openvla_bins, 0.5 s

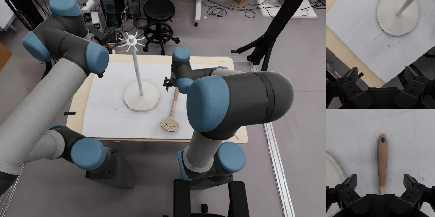R 72 -99 1046, -2 45 89, 98 19 -8, 85. L -292 -163 785, -4 45 89, 74 61 -28, 85. Camera 948, 2 -45 -89

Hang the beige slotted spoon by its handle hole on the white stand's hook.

129 133 138 128 128 128 165 128 128 128 128 128 128 255
